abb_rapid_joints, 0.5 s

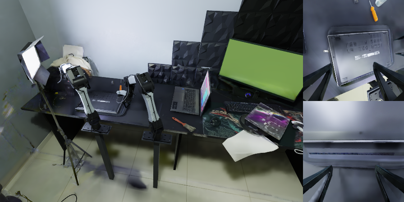R joints 41 119 87 -50 -12 -50, 294 75 36, -2 25 -97, 100 4 -2, 98. L joints 50 104 89 -73 30 53, 286 440 149, 40 -30 -87, -12 -96 27, 98. Camera -744 -327 959, 76 14 -64, 18 -98 0
T_ROB_R: MoveAbsJ [41.2,118.7,86.9,-49.5,-11.7,-49.8], vmax, fine, tool0;
T_ROB_R: g_MoveTo 97.8;
T_ROB_L: MoveAbsJ [49.6,104.3,88.8,-72.6,29.6,52.5], vmax, fine, tool0;
T_ROB_L: g_MoveTo 98.2;

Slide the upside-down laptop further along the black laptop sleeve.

T_ROB_R: MoveAbsJ [38.7,116.6,82.0,-45.8,-11.7,-51.7], vmax, fine, tool0;
T_ROB_R: g_MoveTo 98.2;
T_ROB_L: MoveAbsJ [53.8,119.7,95.3,-74.1,36.0,63.8], vmax, fine, tool0;
